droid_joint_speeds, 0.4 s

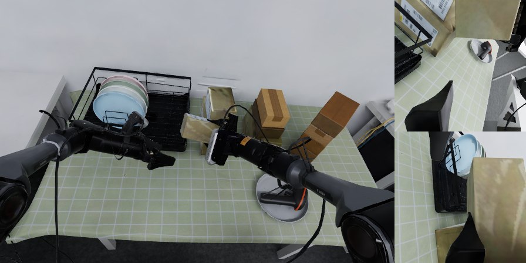R joints 12 92 -45 -55 -27 -14, 407 -137 226, 72 53 -45, 64 -26 72, 57. L joints -15 114 -72 -78 59 79, 360 -3 189, 2 -87 -48, -78 -31 54, 100. Camera 0 4 765, 60 -16 -79, -12 -99 11

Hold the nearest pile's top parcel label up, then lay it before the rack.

[-0.21, 0.21, 0.08, -0.44, -0.52, -0.41, 0.83, 0.00, 0.00, 0.00, 0.00, 0.00, 0.00, 0.00]
